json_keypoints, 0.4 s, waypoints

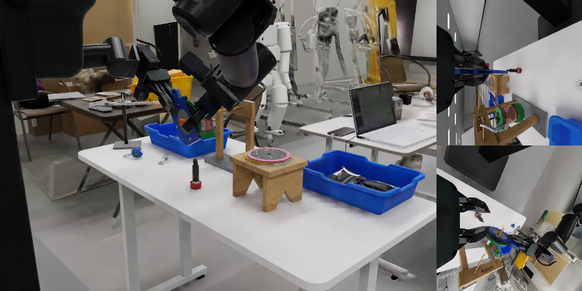R 303 -112 236, 11 80 -59, 88 20 44, 41. L 382 58 234, 0 -81 -59, 100 -1 1, 12. Camera -436 -1059 540, 64 71 -30, 75 -67 -1
{"right": {"points": [289.6, -207.6, 306.9, 275.9, -117.8, 222.8, 329.2, -105.4, 249.4]}, "left": {"points": [382.2, 154.9, 304.6, 398.2, 57.9, 234.0, 366.0, 58.1, 233.7]}}

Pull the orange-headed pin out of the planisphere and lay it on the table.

{"right": {"points": [294.3, -181.9, 325.6, 288.5, -99.4, 233.6, 330.3, -77.0, 270.8]}, "left": {"points": [362.7, 197.9, 287.5, 374.5, 88.2, 239.2, 354.5, 87.8, 239.3]}}
